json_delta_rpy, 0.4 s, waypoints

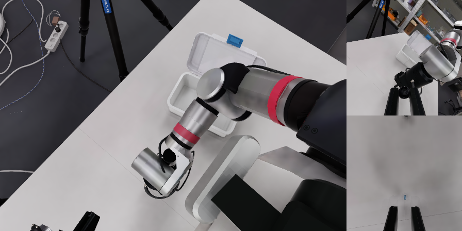R 222 -1 40, 0 0 -100, -97 24 0, 18. L 276 184 273, 27 -92 -30, -68 -40 61, 14. Camera 151 19 940, 19 -24 -95, -78 -62 0

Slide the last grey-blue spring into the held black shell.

{"right": {"position": {"x": -0.6, "y": 3.7, "z": -27.5}, "rotation": {"roll": 0.0, "pitch": 0.0, "yaw": 0.1}}, "left": {"position": {"x": -0.1, "y": 0.0, "z": 0.0}, "rotation": {"roll": -0.1, "pitch": -0.1, "yaw": -0.1}, "grip": 0.00}}
